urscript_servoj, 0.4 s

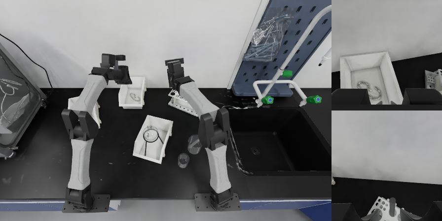R joints 21 125 117 -24 22 3, 579 -132 202, 88 -5 -48, 2 -99 14, 36. L joints -9 138 143 -44 15 -5, 595 148 190, 70 -37 -61, -30 -93 22, 14. Camera -112 -64 812, 62 0 -78, -1 -100 0
servoj([0.3675, 2.1762, 2.0469, -0.4114, 0.3764, 0.0551]) # right
rq_move(130) # right
servoj([-0.1651, 2.4033, 2.4983, -0.7735, 0.2603, -0.0833]) # left
rq_move(206) # left

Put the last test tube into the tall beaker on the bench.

servoj([0.3497, 2.2088, 2.0603, -0.3942, 0.3585, 0.0252]) # right
rq_move(202) # left
